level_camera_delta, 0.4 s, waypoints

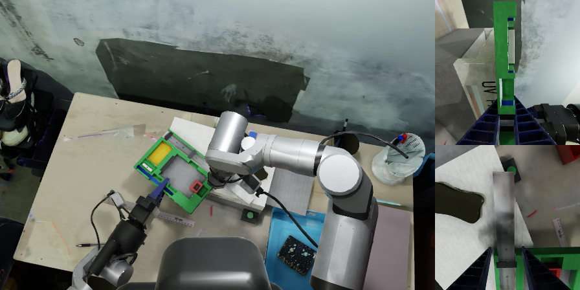R 38 1057 307, 9 100 -4, -63 2 -78, 44. L -135 1079 305, 48 -1 88, 0 -100 -1, 18. Camera 1221, 1 93 36, 100 -2 0

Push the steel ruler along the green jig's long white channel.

R504476497500500501501 L500500500500500500482
